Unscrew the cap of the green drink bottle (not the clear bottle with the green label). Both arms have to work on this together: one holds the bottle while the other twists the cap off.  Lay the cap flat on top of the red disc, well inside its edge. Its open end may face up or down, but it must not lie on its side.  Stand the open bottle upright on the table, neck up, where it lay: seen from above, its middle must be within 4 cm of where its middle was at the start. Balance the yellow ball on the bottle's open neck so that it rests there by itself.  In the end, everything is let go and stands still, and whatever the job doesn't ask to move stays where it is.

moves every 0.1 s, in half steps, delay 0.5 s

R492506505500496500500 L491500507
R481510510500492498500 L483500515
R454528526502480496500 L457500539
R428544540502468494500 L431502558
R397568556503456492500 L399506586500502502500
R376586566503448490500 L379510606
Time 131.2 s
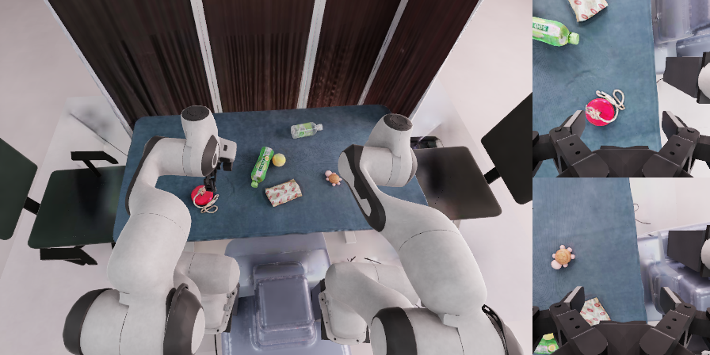C560 R577718364498600500492500400085e570633246 L453718370500600498494498400085e445633253

R366596571501442490500 L380514610
R363598575501440490500 L389516605494502501500
R367596577501440490500 L415516585494502503500
R369592581501440488500 L439514563494504503500
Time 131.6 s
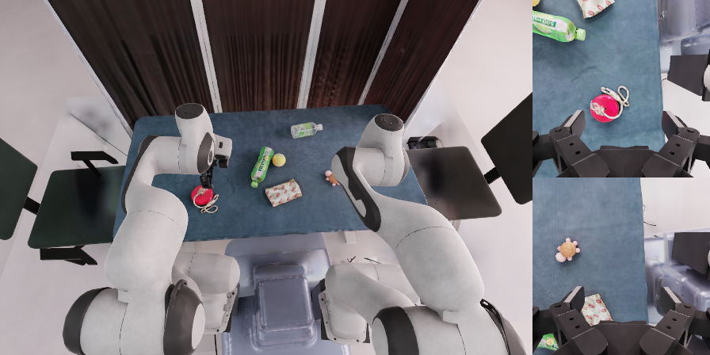C560 R570720369501600504504504400085e571631250 L447716375501600501495501400085e445631257

R370588586501438488500 L463510539496504504500
R366588587501438488500 L478508522496504504500
R364590589501438488500 L485504511
R362592589501440488500 L488504505
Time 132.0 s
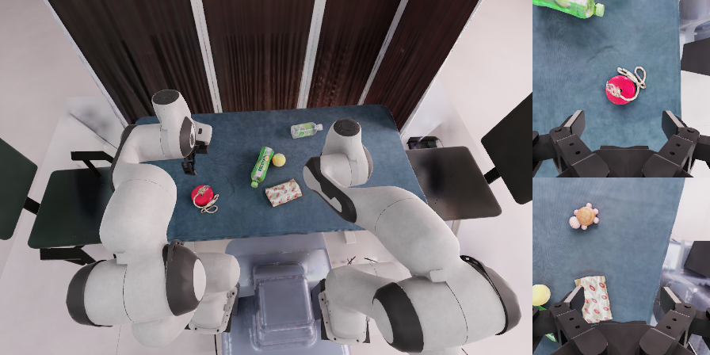C560 R552731377504600508528506404085e571627262 L432717387502600502496502400085e445627268

R362594589501440488500 L488506503
R360594589503440490500 L488506503
R360594589503442490500 L490506503
R358594589503442490500 L492506503
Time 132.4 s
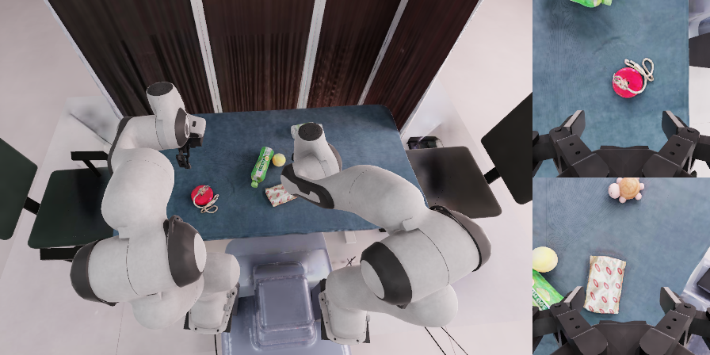C560 R530744389508599514559507420085e566626286 L427718393502600501496501400085e444625277

R369588581503448490500 L494504503
R381580574503452492500 L496502502
R411564561502462494500
R438546549502472494500
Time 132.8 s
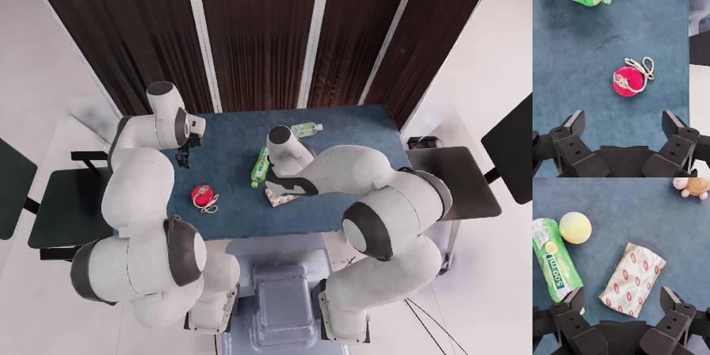C560 R513754399509598519579504439085e561629305 L427718393501600501495501400085e444625277

R467528535502482496500 L502498496
R486514523502488496500 L502498496
R497508516500492496500 L502498496
R501506510500494496500 L502498496
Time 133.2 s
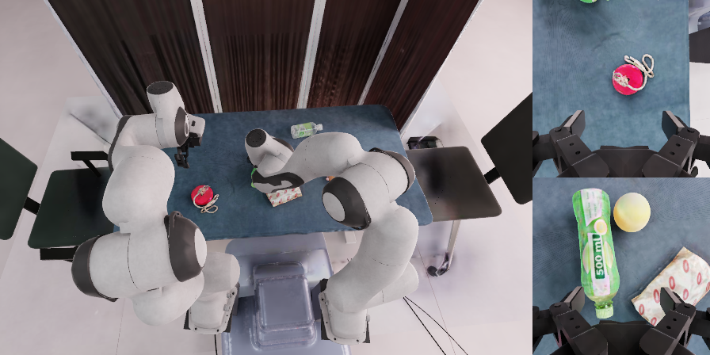C560 R495765409508597523592502461085e554638322 L426718394500600500494500400085e444625279

R501506508500496496500
R501508506
R501508506
R500508504
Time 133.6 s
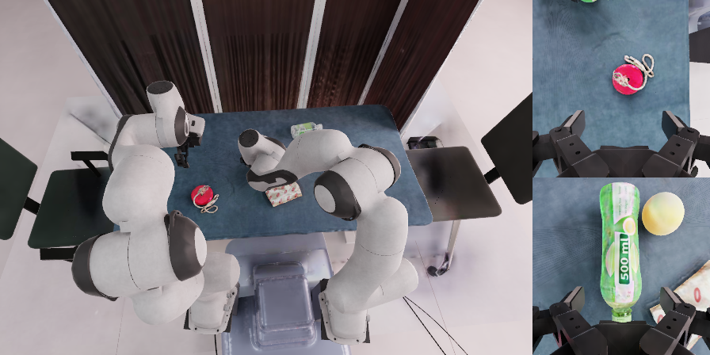C560 R489769413507597524595501468085e551643328 L426718394500600499494499400085e444625279

R500506502
hold
hold
hold
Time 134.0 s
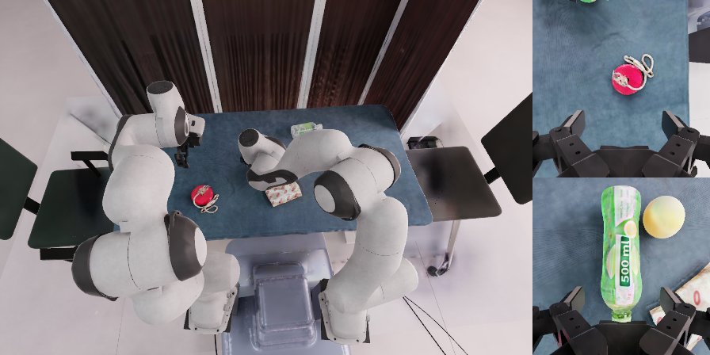C560 R489769414507597524595501469085e551643329 L426718393500600499494499400085e444625279

hold
hold
hold
hold
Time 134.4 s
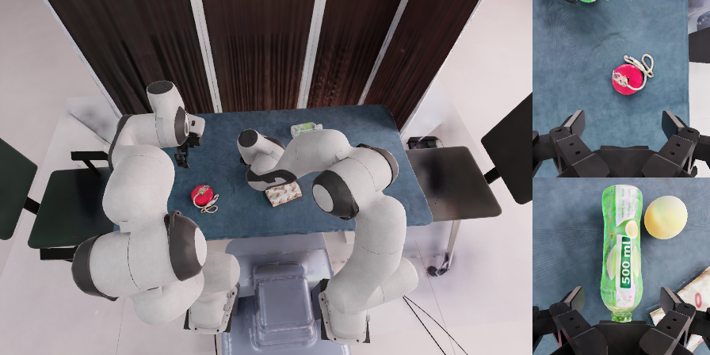C560 R489770414508597524595500470085e550644329 L426718393500600499494499400085e444625279

hold
hold
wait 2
R500512502
R502524504
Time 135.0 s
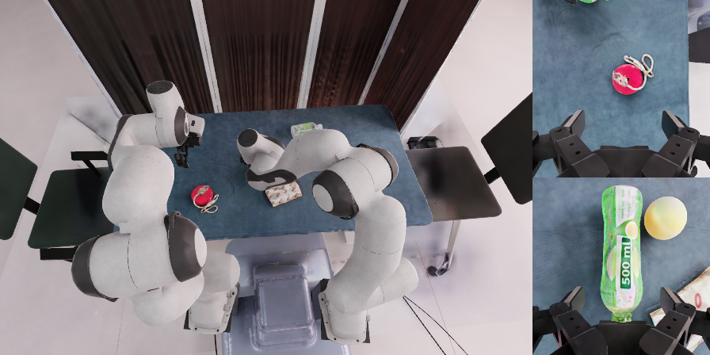C560 R489770414508597524595500470085e550644329 L426718393500600499494499400085e444625279

R501542508
R499558512
R497564516
R490564519502504504500
R488562519501504506500
R488558521503504506500
R488550519503504506500
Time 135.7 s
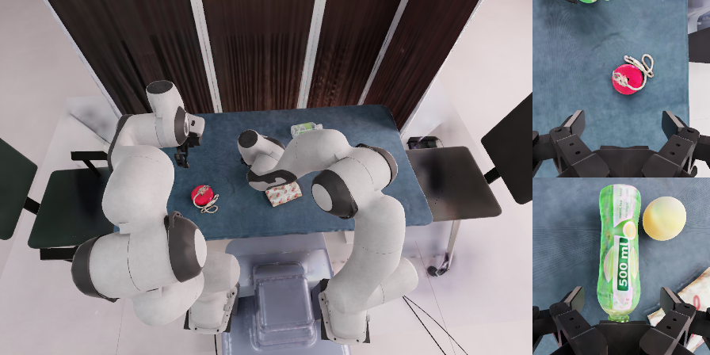C560 R490772414509597524596498471085e550645330 L426718393500600499494499400085e444625279

R488544519503504506500
R487530515501504506500
R487518511501504506500
R487510509503504506500
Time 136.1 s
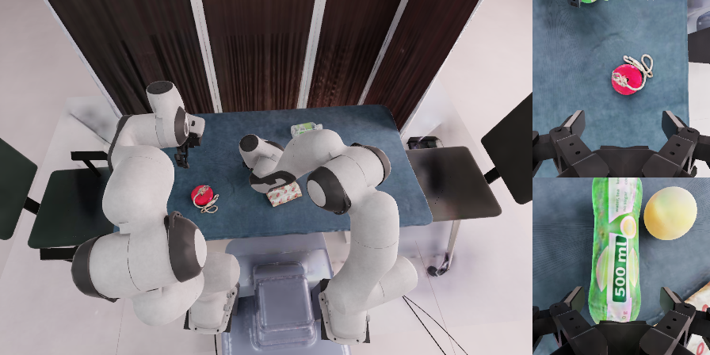C560 R491782416510597523596497472085e548650335 L426718393500600499494499400085e444625279

R487506507503504506500
R487504507503504506500
R490504505503504506500
R492506503
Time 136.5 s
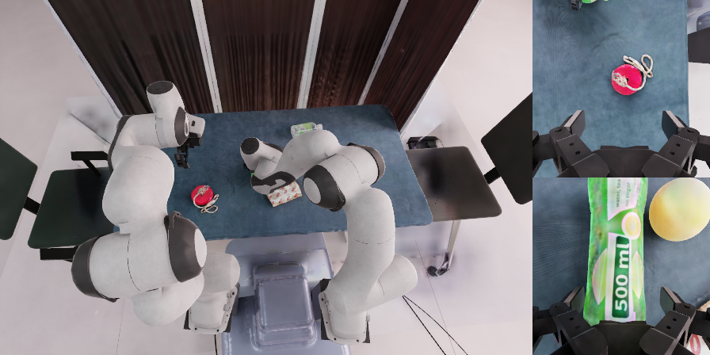C560 R491787417510597523596497471085e547653337 L426718393500600499494499400085e444625279

R494506501
R498506502
hold
hold
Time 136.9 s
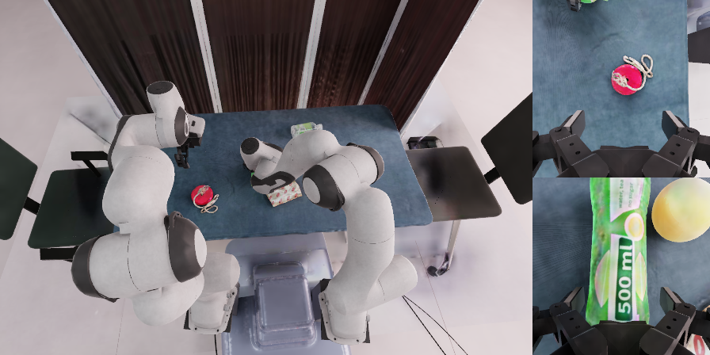C560 R490786418509597524596499471085e547653338 L426718393500600499494499400085e444625278

hold
hold
hold
hold
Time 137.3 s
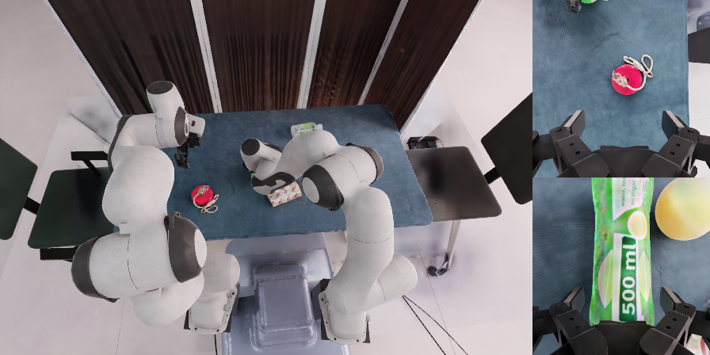C560 R490787418507597525595500470085e546654338 L426718393500600499494499400085e444625278

hold
R500498498498500498460
R500498498498500498460
R500498498498500498460
R500500498498500498460
R502500496498500498460
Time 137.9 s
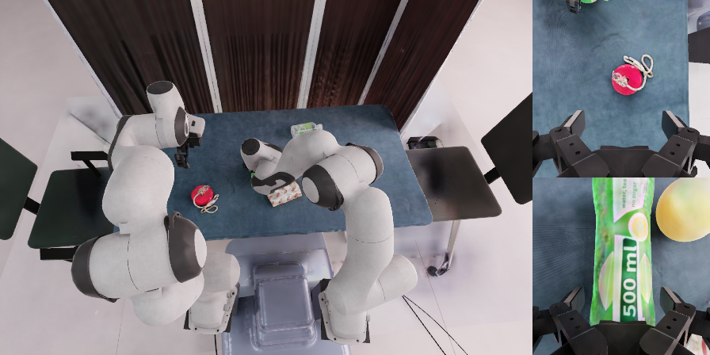C560 R490787418507597525595500470085e546654338 L426718393500600499494499400085e444625278

R502500496498500498460
R502500496498500500460
hold
hold
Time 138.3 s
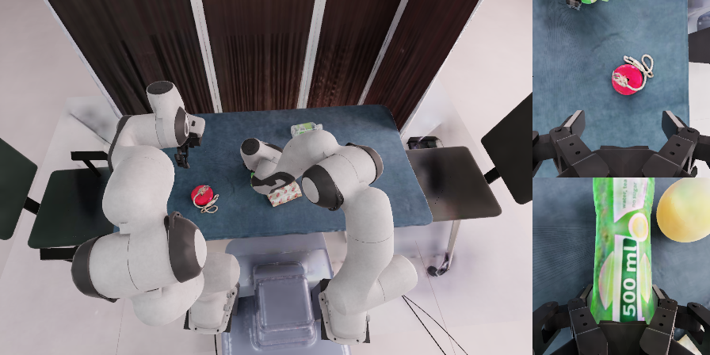C560 R489787419507597525595501470060e546654338 L426718393500600499494499400085e444625278

hold
hold
R500488498
R500476498
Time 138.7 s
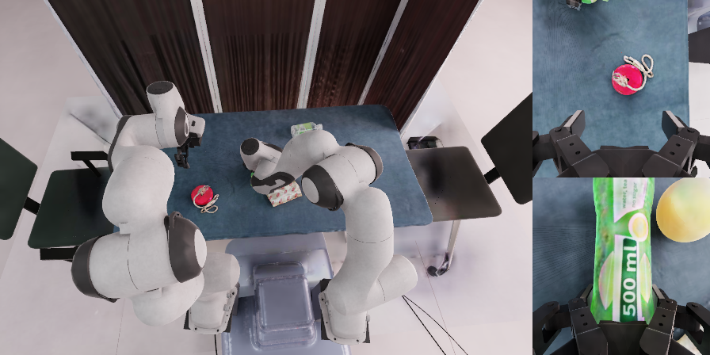C560 R490787418508597525595500470059e546654338 L426718393500600499494499400085e444625278

R500440498494500501490
R500402498492500503490
R502360500483502509490
R504330500475506514490
R506340502462514521490
R506364504452520524490
R503392506448524528490
R497414512443524531490
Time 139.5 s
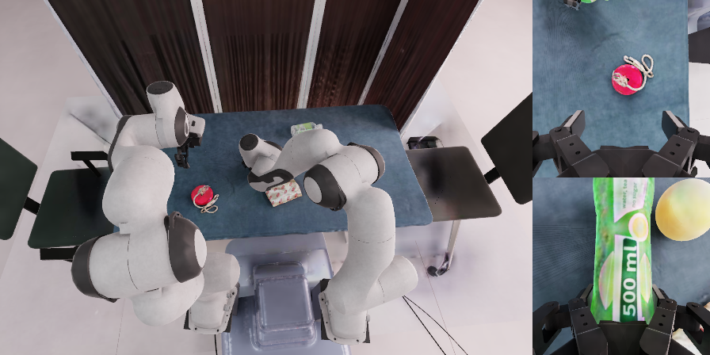C560 R489782418508598520595499469059e548652337 L426718393500600499494499400085e444625278

R489428515443526535490
R482438521443528537490
R480460524450534542490
R480478526456538547490
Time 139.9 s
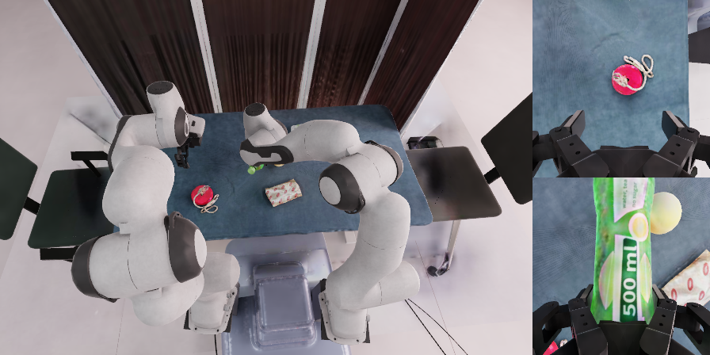C560 R489759417499600498592500461059e556646334 L426718393500600499494499400085e444625278

R482496525464544549490 L511502507
R486502519466546549490 L525502512
R489504517470548550490 L560506529
R491506515472550548490 L591510544
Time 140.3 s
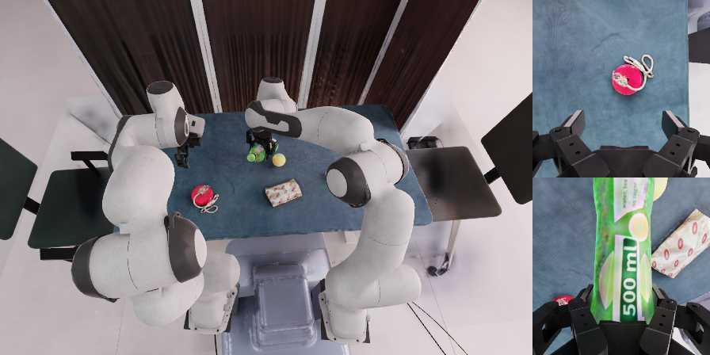C560 R489746416482594470585500447059e561648338 L426718393500600499494499400085e444625278

R493508511474550546490 L627514563
R495510508474550544490 L650520579
R495512508472552544490 L661524594
R497512508472552544490 L662526604
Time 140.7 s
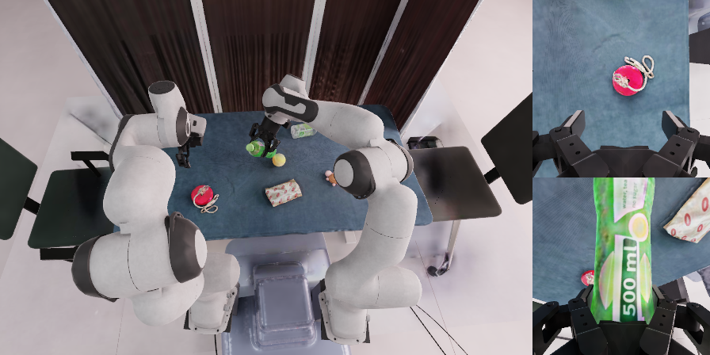C560 R486743419448575458568506427059e569654344 L429718394500600500494500400085e445625279

R500516506475550540490 L662528608494500496500
R501518506477546536490 L659528610494500496500
R504540504482534525490 L648526605494498496500
R504560502489524515490 L636524598494498496500
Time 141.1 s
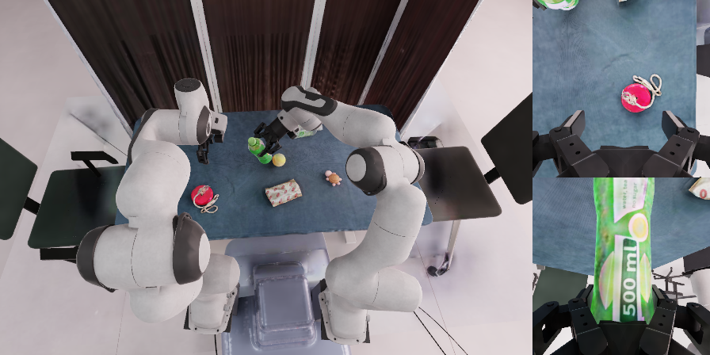C560 R485743420425554463549508413059e577656345 L446718399499600502494502400085e446625282

R502566502494516505490 L604520581492498495500
R500562504498512502490 L573518564492500497500
R500544506500508500490 L538514545492500497500
R501528506502506498490 L513510531492498497500
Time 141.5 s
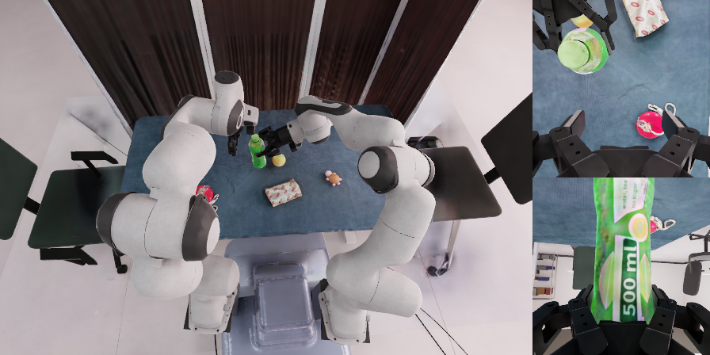C560 R484744421407529477524502403059e585659346 L474721412498600503493503400085e450625297

R503516508502506496490 L502506520494498500500
R503512510502506496490 L499504516494498500500
R503512510502506496490 L499504514494498500500
R503512510502506496490 L499504514494500500500
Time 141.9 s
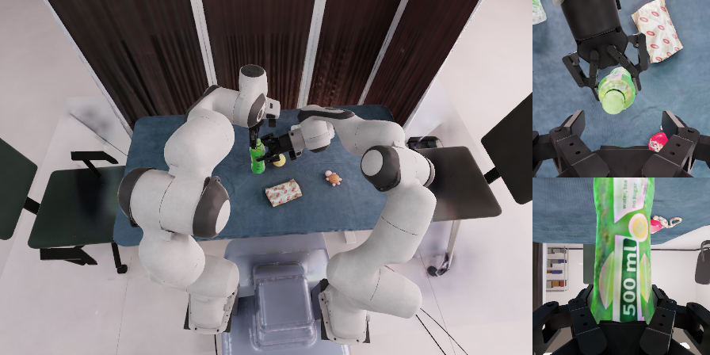C560 R484751421405524480520499402059e587662349 L488723420500600503493503400085e453627307

R503510508502506496490 L499506514494500500500
R502508504 L499508514
R500506498 L499508510
R500504494 L500504506
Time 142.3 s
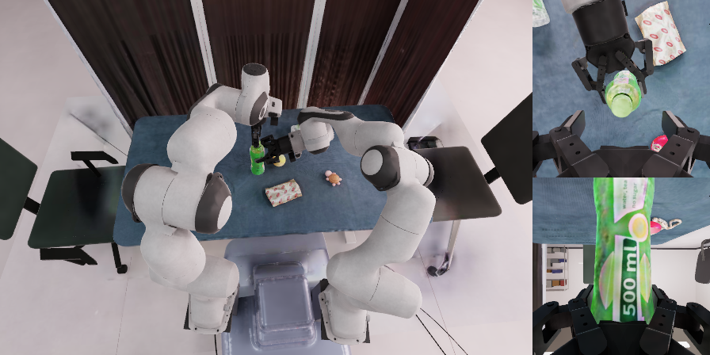C560 R484752421405524481520499402059e587663349 L488723421500600502494502400085e454628309

R500502494
R500500496 L500496496
L500494494
L500496494
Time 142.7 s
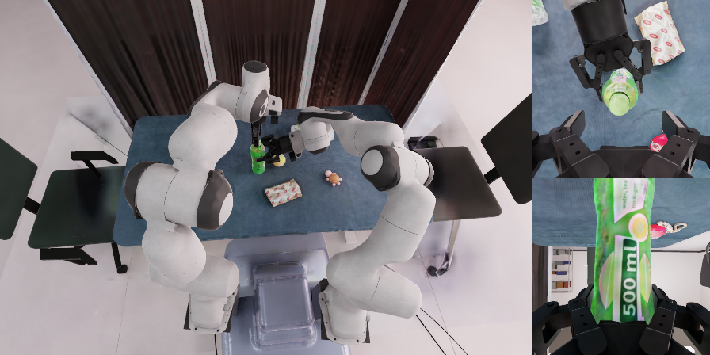C560 R484753422405526483517500402059e587663349 L488723422499600500494500400085e454628311

L500496494
L499496494
L499496494
L499496494
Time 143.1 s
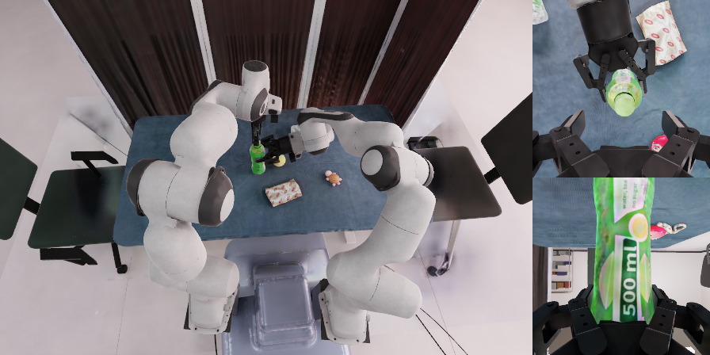C560 R484754422405526483517500402059e587663349 L488724423500600499494499400085e454629313

L499496494
L499498494
L499500494
L499502494
L498504496
L498504496
L498502498
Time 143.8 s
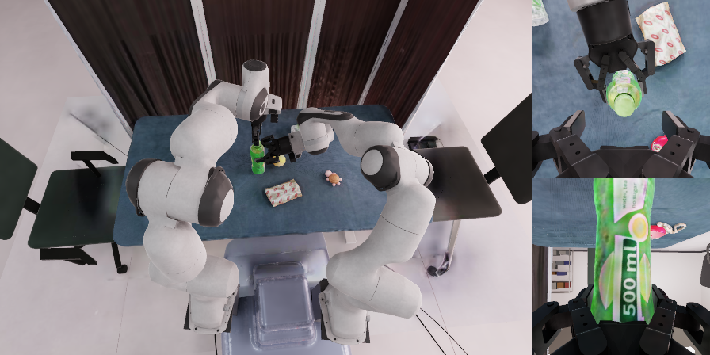C560 R484753422405526483517500402059e587663349 L488724423500600500494500400085e454629313

hold
hold
hold
hold
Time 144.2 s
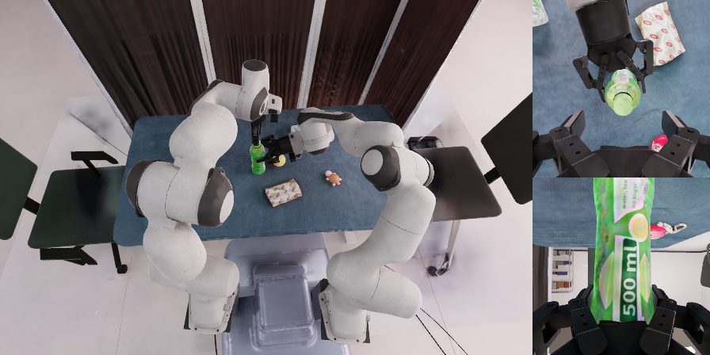C560 R484753422405526483517500401059e587663349 L488724423500600499494499400085e454629312

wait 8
R500510500500500502490 L502514500
R502518500 L502524500
R502524500 L502542502
R502530502500500504490 L504556502
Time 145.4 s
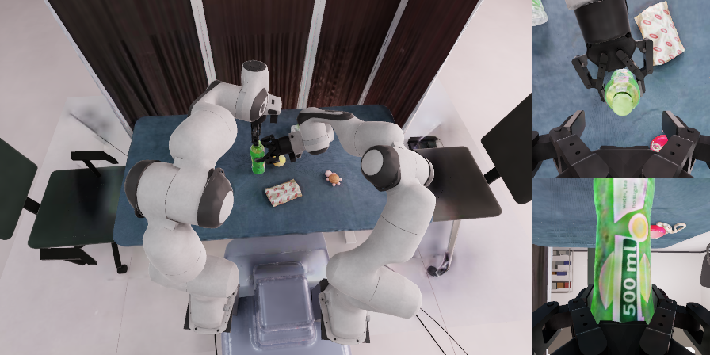C560 R484753422405526483517500402059e587663349 L488724423500600500494500400085e454628312

R500532506 L505562506
R497534508 L505566508
R495534510 L507562511
R493536509 L507556513
R491532509 L505548512
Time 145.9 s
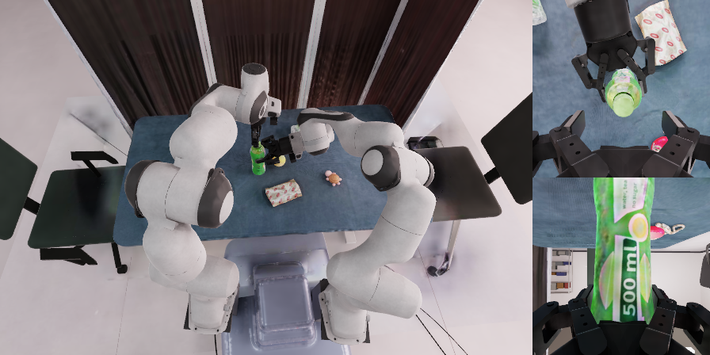C560 R485754421405526483517499402059e588663349 L488726422500600500494500400085e454629312

R491526511 L505542510
R491522513 L505530510
R491520513 L505520510
R491518513 L505512510500500502460
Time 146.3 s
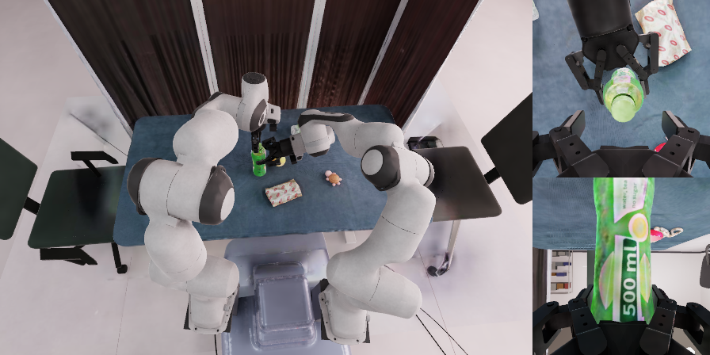C560 R486756420405526483517499402059e588664349 L488735422501600500494500400085e455629314

R491518513 L505510510500500502460
R491518513 L505510510500500502460
R493514513 L503510510500500502460
R493510511 L503508510500500502460
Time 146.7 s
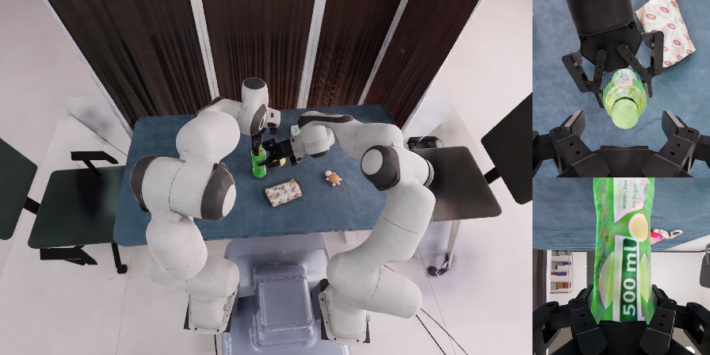C560 R486758420405526483517499402059e588665350 L488739422501600500494500400085e455630316

R498504506 L503504508500500502460
R500504502 L503500506500500502467
L502502502498500502472
L502500500498500502472
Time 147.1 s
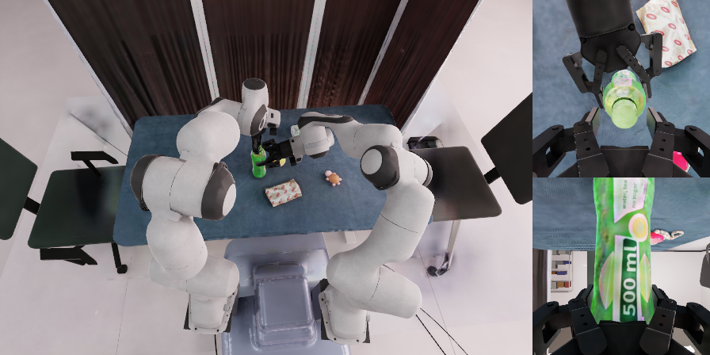C560 R485759421405525483517499401059e588666351 L488740422501600500494500400045e455630317

R500504498 L502500500498500502472
R500504498
R500504498
R500504496
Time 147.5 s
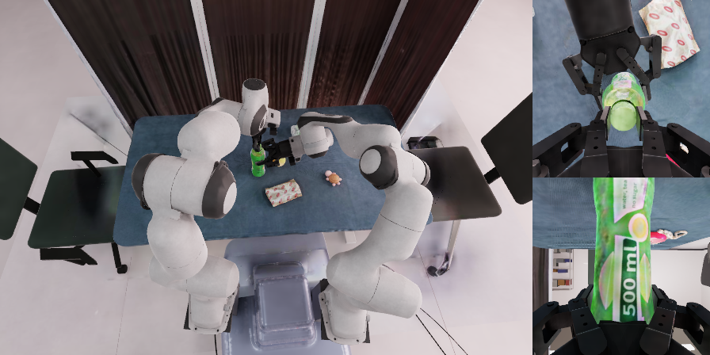C560 R485759422404524484517500401059e588668352 L488740423501600501494501400028e455631318

R500504496
R500504496 L502500498500490500490
R500504496 L502500498500480500490
R500504496 L502500498500464500490
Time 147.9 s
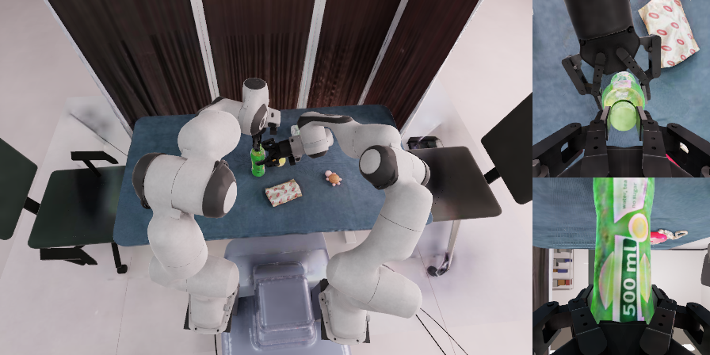C560 R484759422404524484517500401059e588668352 L488740423500600500493500400028e455631318

R500504496 L502500498500454498490
R500504496 L502500498500442498490
R500504496 L502500498500434498490
R500504496 L502500498500420498490
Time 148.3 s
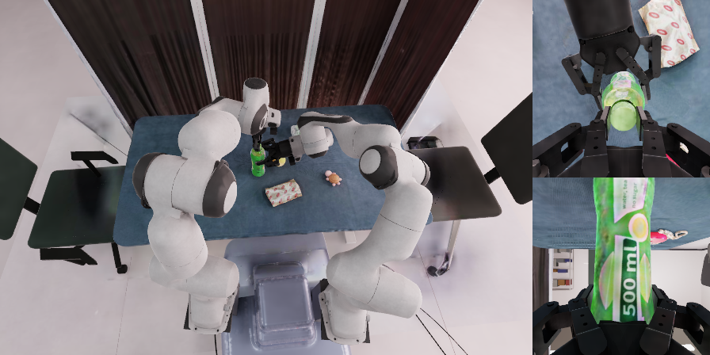C560 R484759422404524484517500401059e588668352 L488740423500600500495500400028e455631318

R500504496 L502498498500412498490
R498504496 L502498498500396498490
R500504496 L500498498500384498490
R500504496 L502498498500370498490
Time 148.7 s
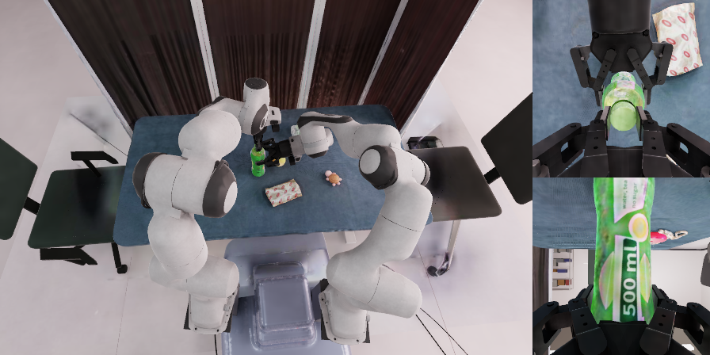C560 R485759422404524483517500401059e588668352 L488740423500600500517500402028e456631318

R500504496 L502496498500358498490
R500504496 L502496498500356498490
R500504496 L502496498500394498490
R498504496 L502498498500392496490
